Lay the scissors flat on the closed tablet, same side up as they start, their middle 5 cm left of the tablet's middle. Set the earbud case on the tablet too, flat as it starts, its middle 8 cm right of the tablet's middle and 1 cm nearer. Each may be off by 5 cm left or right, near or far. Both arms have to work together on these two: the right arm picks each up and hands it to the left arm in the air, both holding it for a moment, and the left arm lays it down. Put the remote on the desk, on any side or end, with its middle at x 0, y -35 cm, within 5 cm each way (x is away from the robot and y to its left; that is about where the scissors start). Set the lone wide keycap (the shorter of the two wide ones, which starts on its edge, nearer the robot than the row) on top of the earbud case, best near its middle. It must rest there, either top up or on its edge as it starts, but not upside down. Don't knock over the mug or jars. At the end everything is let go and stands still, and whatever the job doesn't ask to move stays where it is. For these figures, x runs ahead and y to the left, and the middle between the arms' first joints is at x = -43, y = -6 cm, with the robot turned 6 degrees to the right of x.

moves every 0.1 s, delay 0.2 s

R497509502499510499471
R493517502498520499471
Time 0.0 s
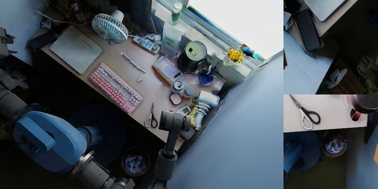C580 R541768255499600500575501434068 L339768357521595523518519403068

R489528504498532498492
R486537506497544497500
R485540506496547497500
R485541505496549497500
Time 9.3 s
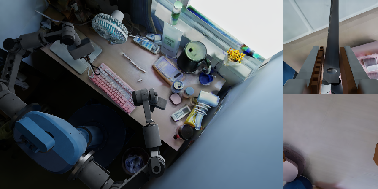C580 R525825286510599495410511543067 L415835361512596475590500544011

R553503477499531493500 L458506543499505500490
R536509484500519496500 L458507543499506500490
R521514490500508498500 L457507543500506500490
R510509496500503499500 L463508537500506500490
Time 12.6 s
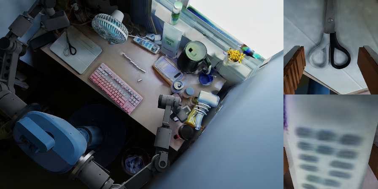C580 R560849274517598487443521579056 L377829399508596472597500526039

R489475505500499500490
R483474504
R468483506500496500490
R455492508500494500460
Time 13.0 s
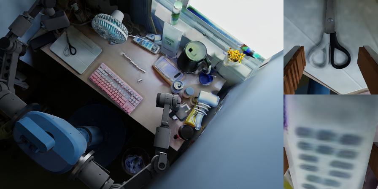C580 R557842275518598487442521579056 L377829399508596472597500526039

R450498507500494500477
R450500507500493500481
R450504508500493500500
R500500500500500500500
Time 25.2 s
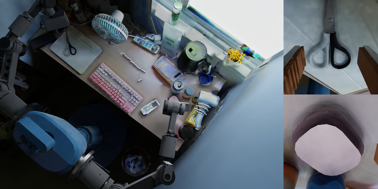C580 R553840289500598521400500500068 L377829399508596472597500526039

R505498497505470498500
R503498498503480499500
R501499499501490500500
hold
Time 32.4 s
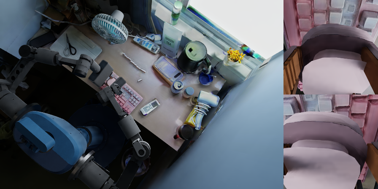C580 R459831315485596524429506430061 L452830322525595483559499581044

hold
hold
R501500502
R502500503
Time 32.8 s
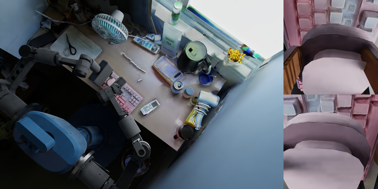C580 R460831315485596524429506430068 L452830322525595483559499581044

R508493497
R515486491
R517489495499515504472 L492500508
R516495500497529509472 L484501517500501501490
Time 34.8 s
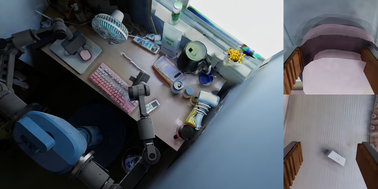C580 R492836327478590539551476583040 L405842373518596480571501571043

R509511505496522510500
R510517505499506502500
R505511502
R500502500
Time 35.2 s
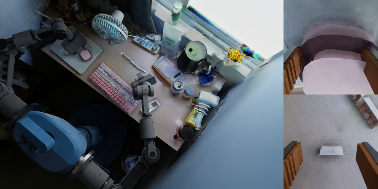C580 R498840330479588542589499545040 L405844374518596480571501571043

hold
hold
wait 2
R499509500 L500500500500500500525
R499517499 L500500500500500500525
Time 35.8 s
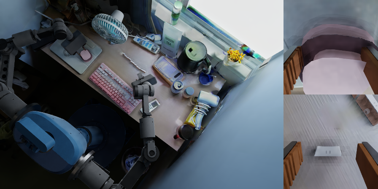C580 R499843330480589542590500544040 L405844374518596480571501571043

R499519499 L502500501500500500514
R500518500 L503500502
R499510500 L502492502
R499502499 L501484500
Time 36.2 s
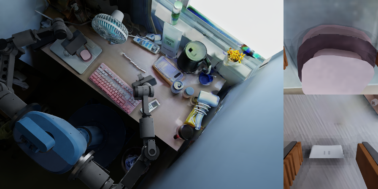C580 R499849330480588542590500543040 L405844375518596480570501571067

L501476500
L500470500
L500474500
L500480500
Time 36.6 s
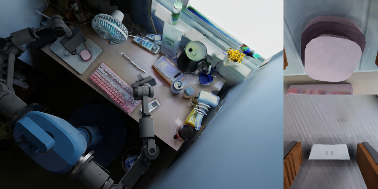C580 R499851330479589542590500544040 L405836375518596481570501571067

L500489500
L501497500
hold
hold
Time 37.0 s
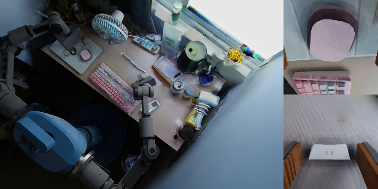C580 R499851330479589542590500544040 L405830375518596481570501571067

hold
R500500500500499500478
R500500500500499500478
R501500500500500500494
R500500500500500500494
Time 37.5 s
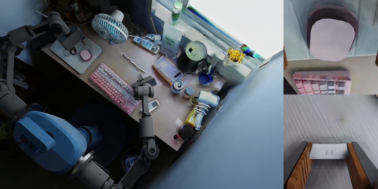C580 R499851330479588542590500544025 L405830375518596481570501571067

R500500500500500500494
R496494502500500500504
R491488504
R482491509
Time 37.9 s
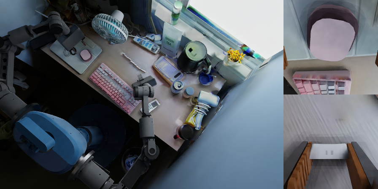C580 R499850330480588542590500544025 L405830375518596481570501571067

R474496512
R470500512
R471502512
R478504509
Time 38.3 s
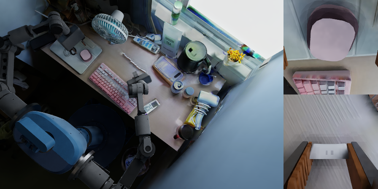C580 R490847334479588542590500544025 L405830375518596481570501571067

R485505506
R492506504
R496507502
R498505500
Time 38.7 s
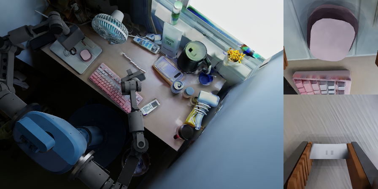C580 R482849338480588542590500544025 L405830375518596481570501571067

hold
hold
hold
hold
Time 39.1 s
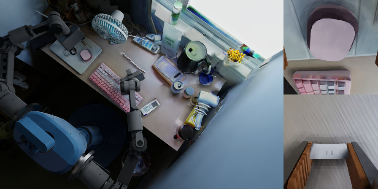C580 R481850338479588542590500544025 L405830375518596481570501571067

R500500500500500500515 L510501496503507499460
R500500500500500500515 L520503491507514497460
R503491495 L535505483511524495485
R505483491 L546505478515532493495
R512479486500498500500 L552506474517536491500
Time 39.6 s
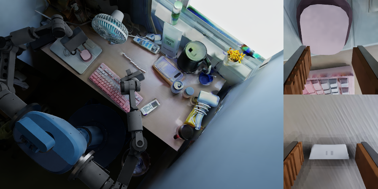C580 R481850338479588542590500544039 L412830372519597485581494559029

R515477481500496500500 L554506473518540491500
R524476472500494500500 L554506473519538493500
R531476464500492500500 L554507473518536494500
R533477463500492500500 L555507472517532496500
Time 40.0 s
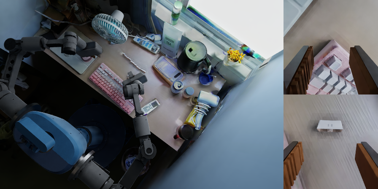C580 R486841330477588541588500548039 L435833362526596499596474501027

R531478465500492500500 L555506472517528499500
R524483474501494500500 L555506472519531500500
R517488482501496500500 L555507471521533499500
R508494491 L550507473520532499500
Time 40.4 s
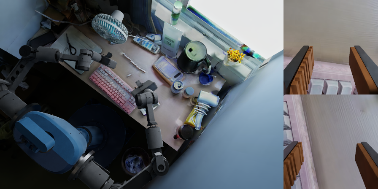C580 R497832316472588538581500559039 L456835352532594509585476454027

R503499498 L546508475520532499500
L531512483512519499500
L517515489504506500500
L507509495
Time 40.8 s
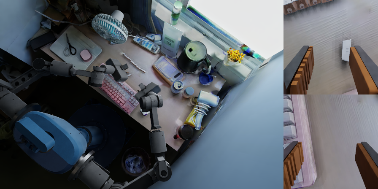C580 R501829312471588538579499562039 L479839340542589520547498412026

L502502497
hold
hold
hold
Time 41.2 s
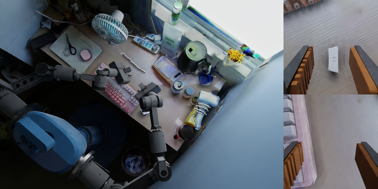C580 R501829312471588538579500562039 L482842339542588521545500410026

hold
L500509500
L499519499
L499520498
L500519499
L500511500
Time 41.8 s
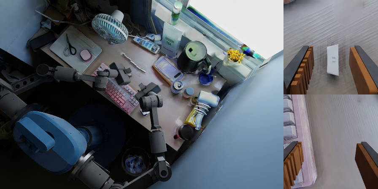C580 R501829312471588538579500562039 L482846339542588521544500410026

L500502499
hold
hold
L500500500500500500479
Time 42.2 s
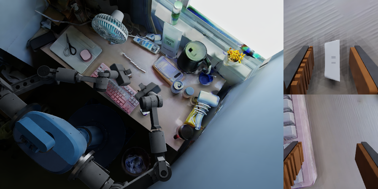C580 R501829312471588538579500562039 L482851338542588521545500411026

L500500500500500500479
hold
hold
hold
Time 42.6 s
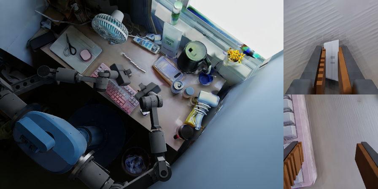C580 R501829312471588538579500562039 L482851338542588521545500411008

hold
L498490501
L495479503
L483478511500503500500
L470480522500506500500
L458483530500508500500
L451487534500509501500
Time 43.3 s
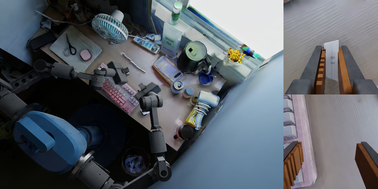C580 R501829312471588538579500562039 L477843340543588519540500408008

L447489534499508501500
L446488531499508500500
L445489528500509500500
L444490526500508500500
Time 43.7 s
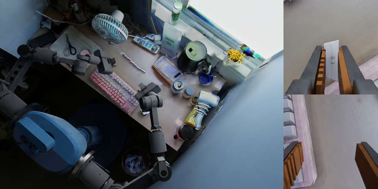C580 R501829312471588538579500562039 L456837353544589512527500404008

L442490523500508499500
L441491520500508499500
L444492518499507500500
L448493516499507500500
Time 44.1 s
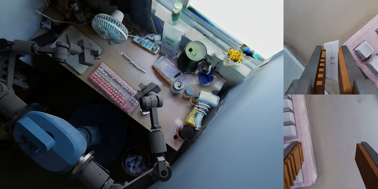C580 R501829312471588538579500562039 L431833363546588506512501401008

L462499511500505499500
L474504508
L487503504
hold
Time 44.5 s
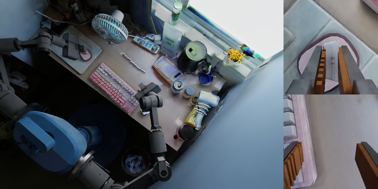C580 R501829312471588538579500562039 L412831369547588502502501400008

hold
hold
L500509500
L500519500
L500518500
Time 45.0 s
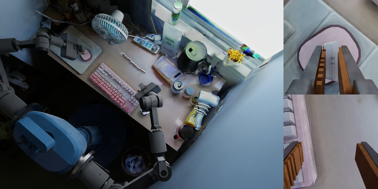C580 R501829312471588538579500562039 L410832369547588502502501400008

L500514500
L499510501
L499507500
L500504500
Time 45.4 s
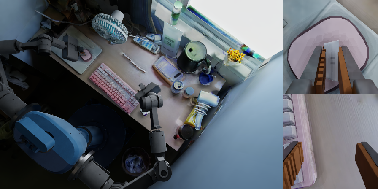C580 R501829312471588538579500562039 L410839369547588502503500400008

hold
hold
hold
L500500500500501500518
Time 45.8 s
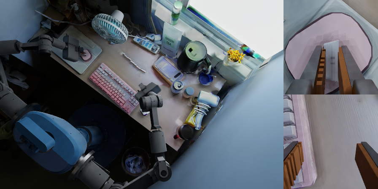C580 R501829312471588538579500562039 L410840370547588502503500400008

L500500500500501500518
L500500500499500500505
hold
hold
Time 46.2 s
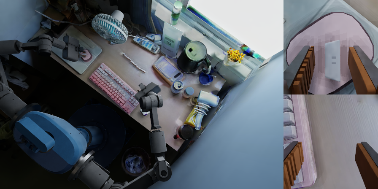C580 R501829312471588538579500562039 L410840370547588501502500400025

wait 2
L500499500
L497490500
L494482500
L492474500
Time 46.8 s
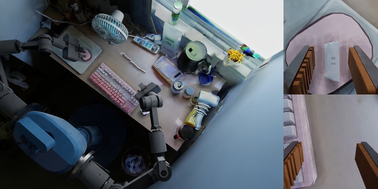C580 R501829312471588538579500562039 L410839369547588501502500400025

L490467500
L491472500
L493478500
L496488500
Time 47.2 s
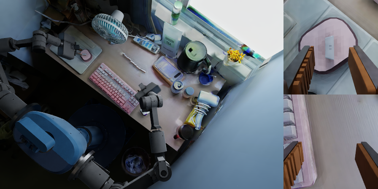C580 R501829312471588538579500562039 L406828369547588501501500400025

L499497500
hold
hold
hold
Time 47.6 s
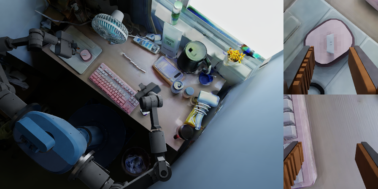C580 R501829312471588538579500562039 L405824369547588501502500400025

hold
hold
hold
hold
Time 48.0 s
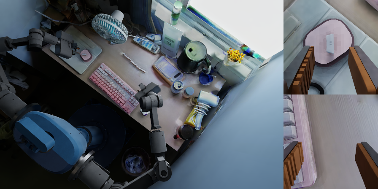C580 R501829312471588538579500562039 L405824369547588501501500400025

hold
hold
hold
hold
